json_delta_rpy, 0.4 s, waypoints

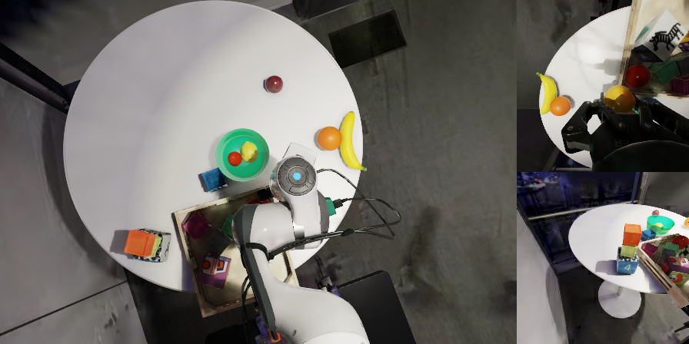R 533 -77 133, 3 1 -100, -4 100 0, 59. Camera 471 9 1160, 12 -4 -99, -34 -94 0

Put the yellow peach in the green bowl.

{"arm": {"position": {"x": 84.9, "y": 52.5, "z": -4.8}, "rotation": {"roll": -0.5, "pitch": 1.7, "yaw": -1.4}, "grip": 0.21}}
